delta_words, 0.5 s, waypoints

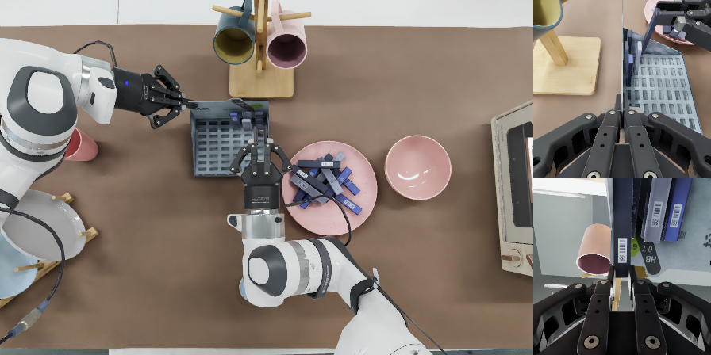R -11 718 182, -2 -2 100, -100 8 -2, 18. L -161 722 243, 77 63 1, 2 0 -100, 3. Camera 854, 0 99 12, 100 0 0

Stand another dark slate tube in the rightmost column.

R left 10 down 10 away 10 tipaway 2 cw 1 tipright 2 close 17 L left 3 down 6 near 1 tipleft 1 close 3
